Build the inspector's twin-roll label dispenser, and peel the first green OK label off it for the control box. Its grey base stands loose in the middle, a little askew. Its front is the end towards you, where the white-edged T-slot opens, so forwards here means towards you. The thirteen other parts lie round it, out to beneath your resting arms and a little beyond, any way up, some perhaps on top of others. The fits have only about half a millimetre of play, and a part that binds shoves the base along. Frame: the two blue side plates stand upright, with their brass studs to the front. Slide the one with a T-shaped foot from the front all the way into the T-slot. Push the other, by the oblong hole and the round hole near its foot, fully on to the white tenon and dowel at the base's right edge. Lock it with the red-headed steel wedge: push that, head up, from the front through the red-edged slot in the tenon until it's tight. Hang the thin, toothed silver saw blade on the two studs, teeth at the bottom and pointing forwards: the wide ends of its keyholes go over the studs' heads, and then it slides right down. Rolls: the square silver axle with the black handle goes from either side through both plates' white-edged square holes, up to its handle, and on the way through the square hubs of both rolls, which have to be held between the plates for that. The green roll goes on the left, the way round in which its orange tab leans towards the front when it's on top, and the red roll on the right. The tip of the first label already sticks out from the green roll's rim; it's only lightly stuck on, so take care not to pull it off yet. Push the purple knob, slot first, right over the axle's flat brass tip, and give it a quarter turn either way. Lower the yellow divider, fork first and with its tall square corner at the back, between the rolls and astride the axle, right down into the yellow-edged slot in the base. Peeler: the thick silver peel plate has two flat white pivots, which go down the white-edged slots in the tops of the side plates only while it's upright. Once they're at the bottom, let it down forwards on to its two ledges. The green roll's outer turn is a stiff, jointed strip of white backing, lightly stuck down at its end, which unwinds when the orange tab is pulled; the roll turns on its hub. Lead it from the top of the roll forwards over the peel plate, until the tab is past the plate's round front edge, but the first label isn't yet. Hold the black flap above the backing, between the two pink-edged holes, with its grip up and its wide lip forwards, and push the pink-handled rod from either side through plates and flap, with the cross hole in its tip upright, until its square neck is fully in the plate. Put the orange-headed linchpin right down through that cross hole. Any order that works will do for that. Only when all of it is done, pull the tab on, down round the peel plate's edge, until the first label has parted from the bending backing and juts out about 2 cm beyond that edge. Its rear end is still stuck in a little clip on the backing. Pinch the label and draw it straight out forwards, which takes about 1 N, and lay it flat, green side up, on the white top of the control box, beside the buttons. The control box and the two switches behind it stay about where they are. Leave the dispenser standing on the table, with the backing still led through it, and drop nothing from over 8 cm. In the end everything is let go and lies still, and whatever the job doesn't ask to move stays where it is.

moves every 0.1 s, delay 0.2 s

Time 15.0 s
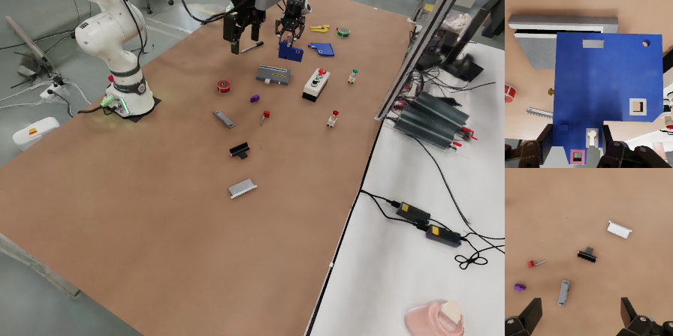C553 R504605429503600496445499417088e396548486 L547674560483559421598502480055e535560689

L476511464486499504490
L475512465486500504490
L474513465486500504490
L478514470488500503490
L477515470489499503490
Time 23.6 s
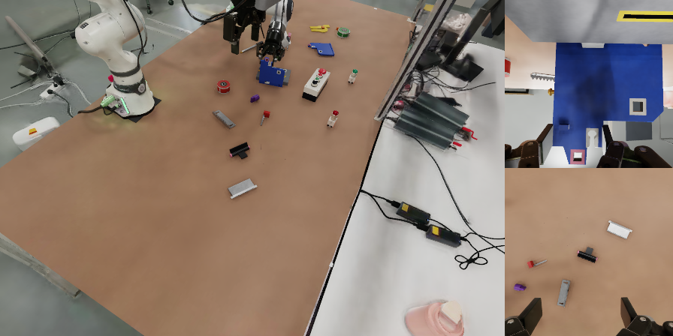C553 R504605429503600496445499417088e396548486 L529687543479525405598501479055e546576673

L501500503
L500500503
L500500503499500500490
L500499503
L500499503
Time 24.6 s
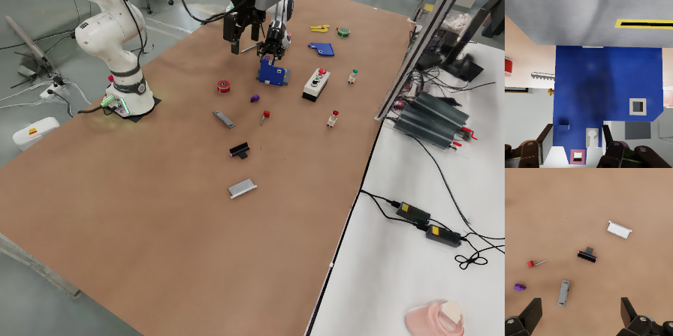C553 R504605429503600496445499417088e396548486 L529687545480524405598501479055e546575674

L500500503499501500490
L500500504
L500500504
L500500504
L500500505
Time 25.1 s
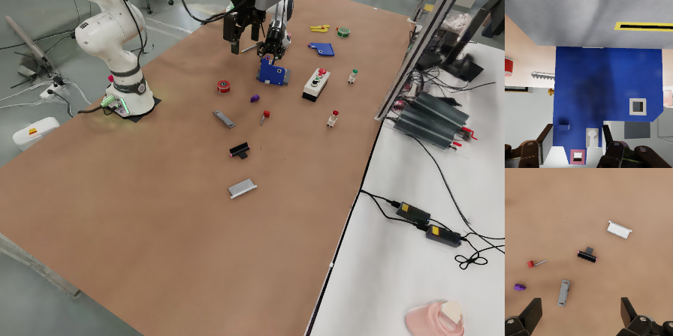C553 R504605429503600496445499417088e396548486 L530687546480523405598502480055e546575675

L501500505
L501500505
L500500504
L500500504
L500500504
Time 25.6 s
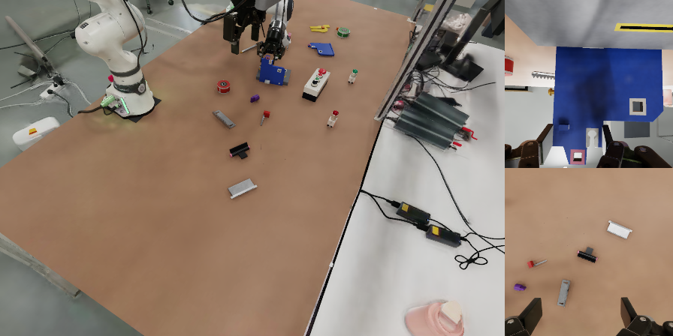C553 R504605429503600496445499417088e396548486 L530687547480523405598502480055e546575675

L500500503
L500500502
hold
hold
hold
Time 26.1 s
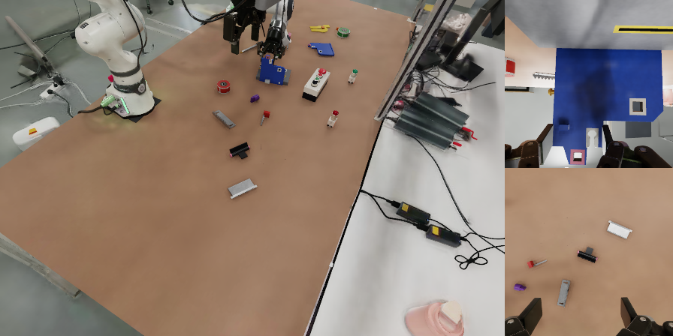C553 R504605429503600496445499417088e396548486 L530687548479523405598501479055e546575676

R504510506500499502460
R509521512501498504460
R513533519501496506460
R517541523502496507467
R519544523501496507481
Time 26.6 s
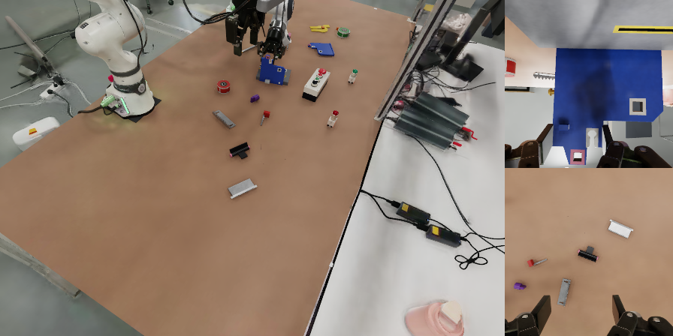C553 R505608431501600498446498416056e398548485 L530687548479523405598501479055e546575676

R515532515500497505492
R514531515500498505500
R513531515500498505500
R515535518500497506500
R513531515499497505500
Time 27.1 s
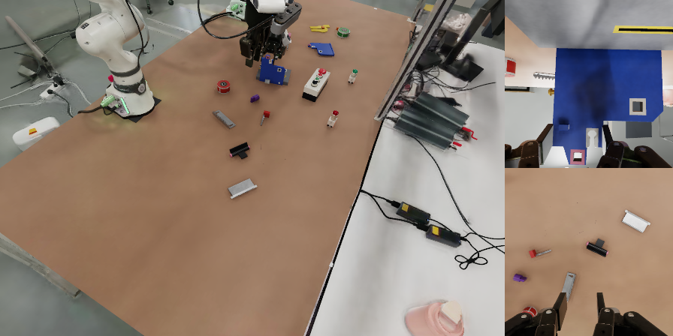C553 R511622440493600501452498413038e405550483 L530687548479523405598501479055e546575676

R514533515499497505500
R515535516499497506500
R516538517499497506500
R514531514499498505500
R516532514499497505500
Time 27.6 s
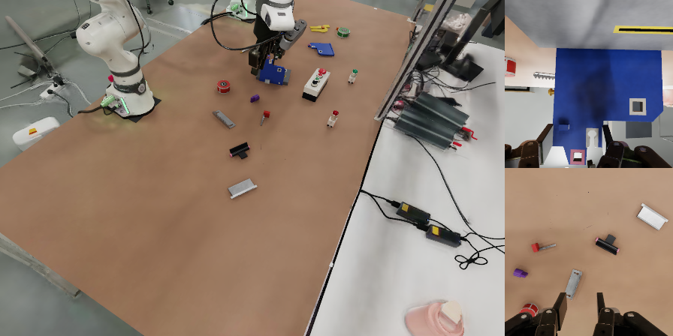C553 R515634447486599503456497410038e412552481 L530687548479523405598501479055e546575676

R517532514499497506500
R519535516499496506500
R518529513499497505500
R519531513499497505500
R520532514500497506500
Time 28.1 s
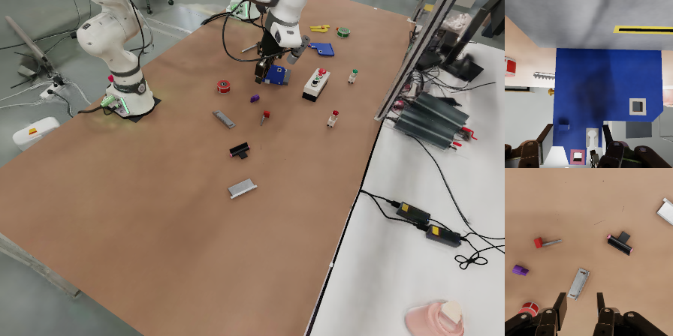C553 R519647455479598505461496408038e420555480 L530687548479523405598501479055e546575676

R521535516500497506500
R519529513499497505500
R519531513500497506500
R519532515500497506500
R520534517500497507500
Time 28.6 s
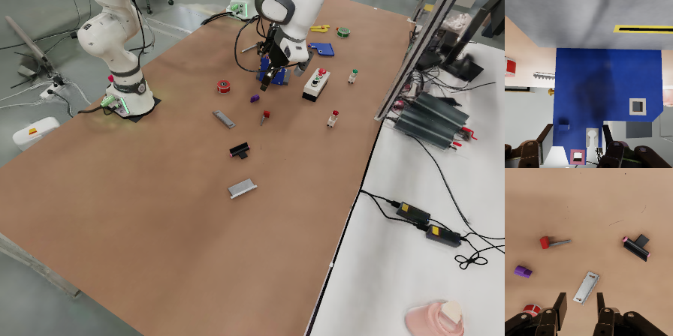C553 R525660462472596507466497406038e430561478 L530687548479523405598501479055e546575675

R516528513500497506500
R516529514500497507500
R517531515500497507500
R518534517501496507500
R515525512500497506500
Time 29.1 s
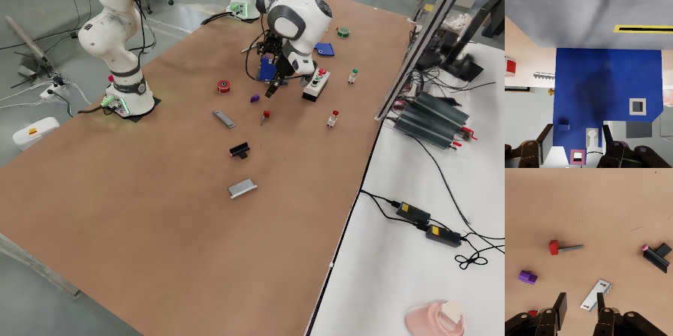C553 R530672469466594509470498404038e440569477 L530687547479523405598501479055e546575675

R516527513500497506500
R516529514500497506500
R515526513500497506500
R515527514500497506500
R515526513500497506500
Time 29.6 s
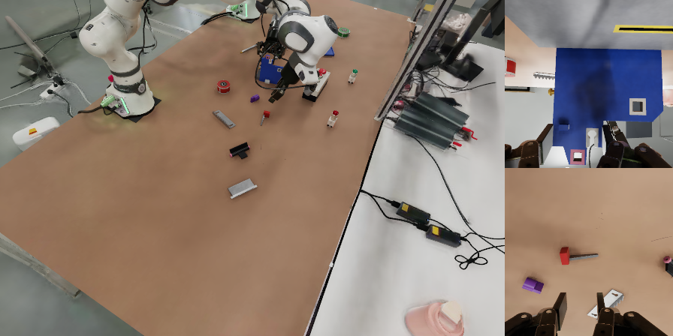C553 R534683476460591510475500403038e450579477 L530687547479523405598501479055e546575675

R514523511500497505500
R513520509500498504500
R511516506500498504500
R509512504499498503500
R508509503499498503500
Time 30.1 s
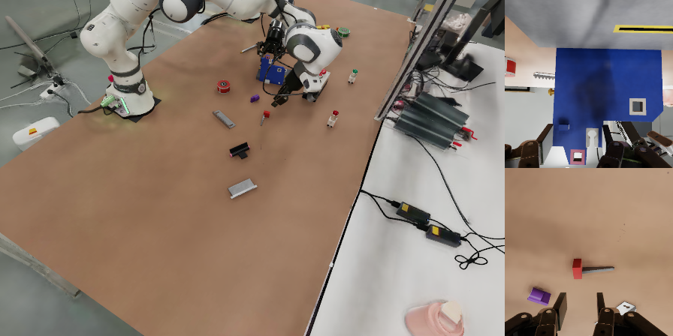C553 R538693481455588511478501403038e457590478 L530687547479523405598501479055e546575675

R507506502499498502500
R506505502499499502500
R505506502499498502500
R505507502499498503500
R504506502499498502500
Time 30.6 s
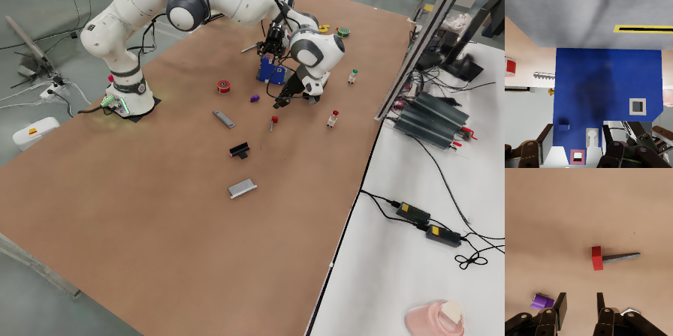C553 R540696483453588512478501402038e460595478 L530687547479523405598501479055e546575675

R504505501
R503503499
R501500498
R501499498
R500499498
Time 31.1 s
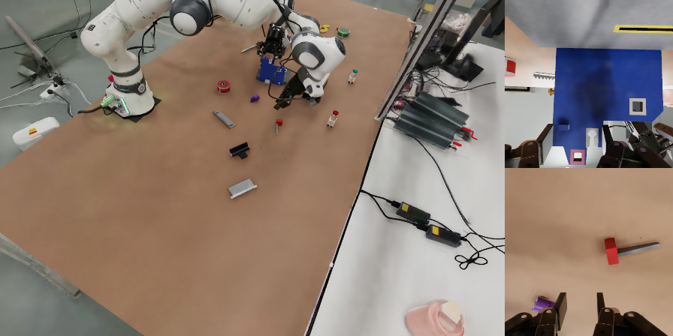C553 R541698484452587512479502402038e462598479 L530687547479523405598501479055e546575675

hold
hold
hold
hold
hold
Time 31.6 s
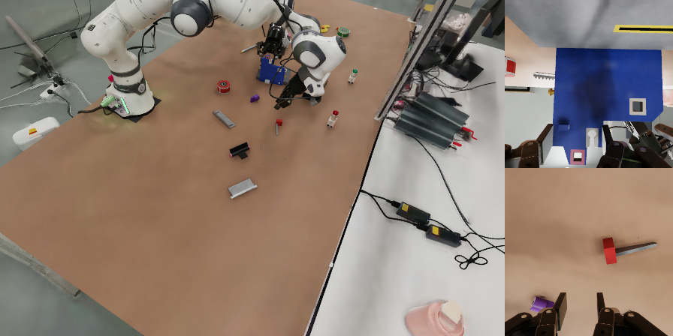C553 R541697483452587510480500402038e462598479 L530687547479523405598501479055e546575675

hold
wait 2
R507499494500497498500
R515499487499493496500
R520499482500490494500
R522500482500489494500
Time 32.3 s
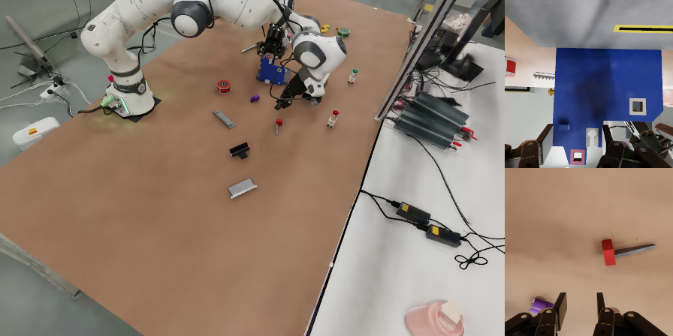C553 R543697481453588507483499401038e462600479 L530687547479523405598501479055e546575675

R520502484501489494500
R518503486501490495500
R516503489501491496500
R514503490501492496500
R513503491501493497500
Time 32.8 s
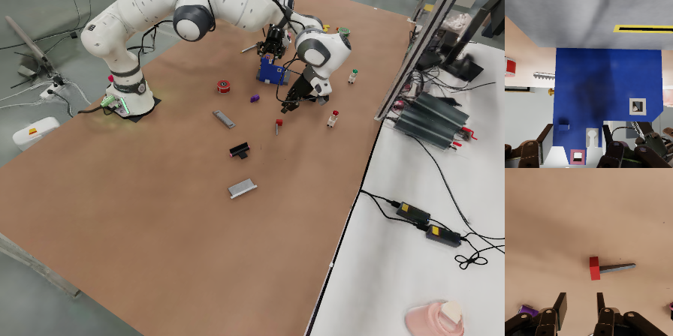C553 R549696476458590503493499400038e463603479 L530687547479523405598501479055e546575675

R509503493501494497500
R509502493500494498500
R509502493500494498500
R509502493500494497500
R507502494501495498500
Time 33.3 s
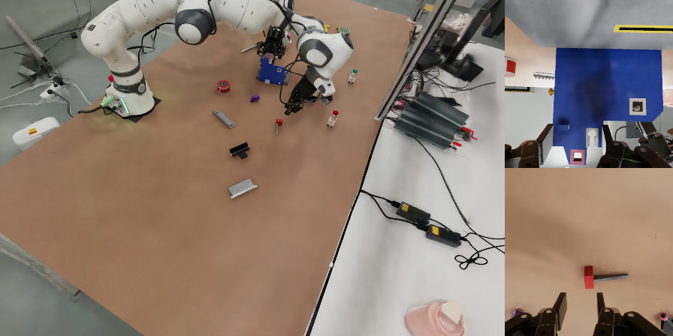C553 R552697474460592501497499400038e464605479 L530687547479523405598501479055e546575675

R505502495501496499500
R504502496501496499500
R503502496500497499500
R502501496500497499500
R501501497500497499500
